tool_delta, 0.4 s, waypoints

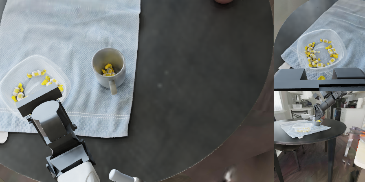R -211 892 265, -45 60 67, 85 4 53, 11. Camera 1003, 0 93 36, 100 0 0

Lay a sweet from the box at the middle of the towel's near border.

R465497552517511484489
